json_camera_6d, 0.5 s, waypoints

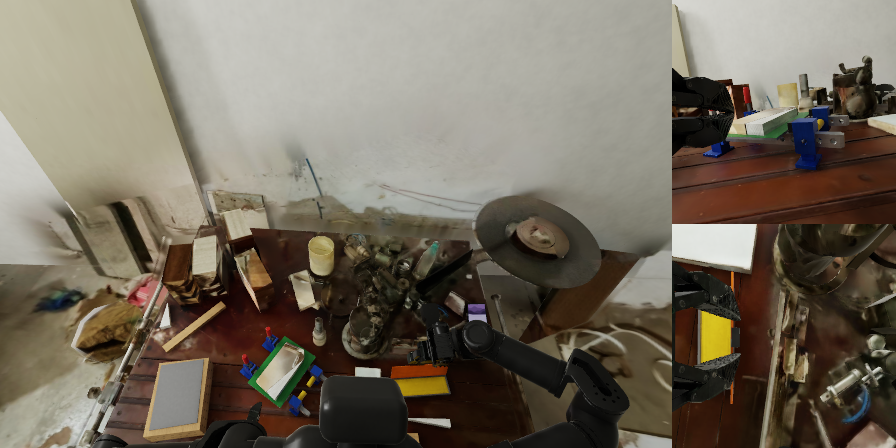R 279 445 1128, -3 52 86, 100 -4 5, 43. L -232 541 1030, 20 -59 78, -17 76 62, 0. Camera 1226, 1 -68 -74
{"right": {"position": [0.279, 0.445, 1.128], "rotation": [-0.060, -0.855, 0.515, 0.998, -0.038, 0.053], "gripper": 0.043}, "left": {"position": [-0.232, 0.541, 1.030], "rotation": [0.966, 0.255, -0.053, -0.167, 0.763, 0.625], "gripper": 0.000}}

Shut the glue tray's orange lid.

{"right": {"position": [0.278, 0.449, 1.132], "rotation": [-0.060, -0.852, 0.519, 0.998, -0.039, 0.051], "gripper": 0.020}, "left": {"position": [-0.232, 0.541, 1.030], "rotation": [0.965, 0.255, -0.052, -0.168, 0.763, 0.625], "gripper": 0.000}}
